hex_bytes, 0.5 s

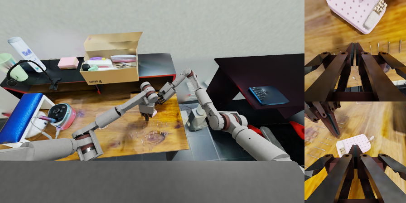R 10 722 470, -63 71 -31, -44 -1 90, 0. L -28 736 379, 0 100 0, 99 0 -16, 4. Base. Head 0 55. Camera 765, 1 82 58, 100 -1 0

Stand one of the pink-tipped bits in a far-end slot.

800800800800800800FFF84A8217498098EE7D1F64800800800800800
